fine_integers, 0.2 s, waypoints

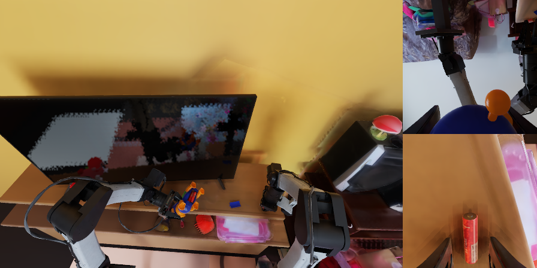R 300 -332 16, -2 1 -100, -93 37 2, 31. L 216 39 101, -31 -92 -22, 94 -34 9, 53. Camera -57 -34 836, 70 3 -71, 6 -100 2
29967,-33227,1613,17568,-25921,-234,3139,21593,3881,10143,16650,10859,-12478,5306

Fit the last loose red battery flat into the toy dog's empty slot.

29548,-32692,4759,17657,-25933,-230,0,21565,3875,10224,16657,10867,-12545,1395
